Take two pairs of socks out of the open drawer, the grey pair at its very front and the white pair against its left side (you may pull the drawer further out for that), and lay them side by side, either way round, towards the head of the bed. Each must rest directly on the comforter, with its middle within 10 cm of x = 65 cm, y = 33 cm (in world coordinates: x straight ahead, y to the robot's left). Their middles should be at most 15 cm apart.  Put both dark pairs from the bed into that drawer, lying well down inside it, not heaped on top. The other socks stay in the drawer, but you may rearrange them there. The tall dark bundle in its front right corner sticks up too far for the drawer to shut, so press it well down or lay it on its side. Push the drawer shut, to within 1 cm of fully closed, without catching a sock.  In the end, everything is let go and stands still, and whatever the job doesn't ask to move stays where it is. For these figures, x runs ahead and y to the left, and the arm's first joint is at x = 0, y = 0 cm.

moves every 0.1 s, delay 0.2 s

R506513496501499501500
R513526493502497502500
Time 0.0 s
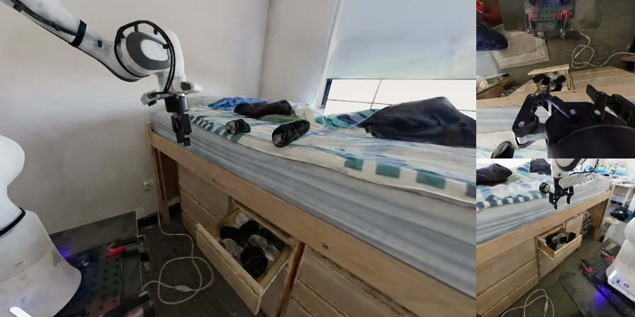C524 R456552387513598487446518582088e376459302

R514526493502497502500
R518532490503496502500
R521535489504496502500
R524539488504495502500
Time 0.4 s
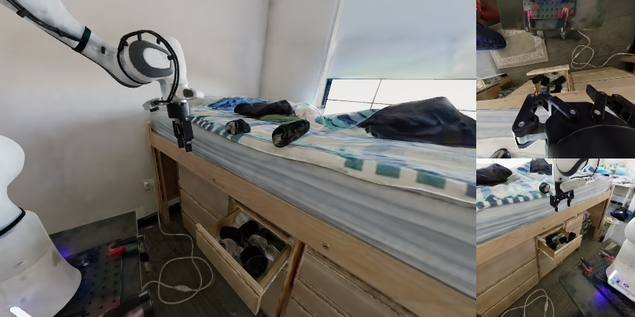C524 R458558385512599488445517582088e377458303

R519530489503496502500
R520531489503496502500
R521533490504495502500
R524538489505495502500
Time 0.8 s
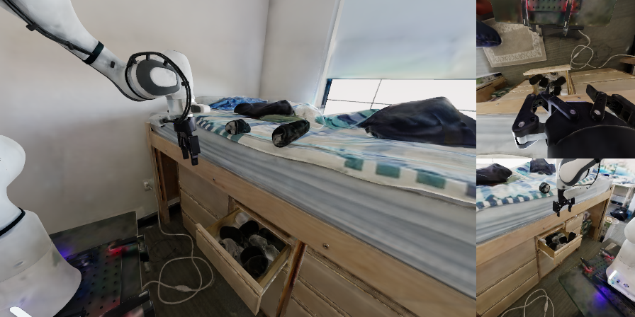C524 R463568382510599491442513581088e382458305

R520531490504496502500
R520533490504496502500
R521534490504495502500
R523538489505495503500
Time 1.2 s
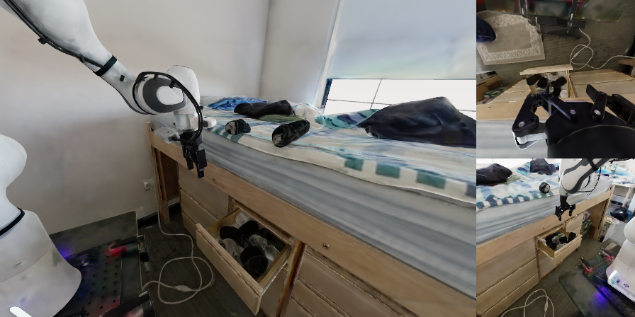C524 R468578379508600495439509579088e387457308

R519530491504496502500
R519533491504496503500
R520535492504496502500
R522539491505495502500
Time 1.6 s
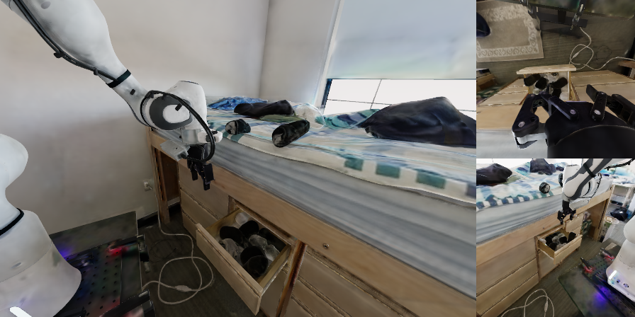C524 R473588376506600498436506577088e395458312

R519531492504496502500
R520534493504497502500
R522536494504497501500
R525540495504497501500
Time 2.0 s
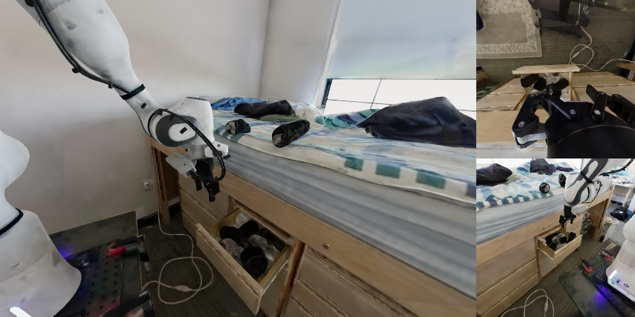C524 R477598373504600501433502574088e403459316

R522532496503497501500
R524534499503498500500
R526536501503498499500
R528541502504498499500
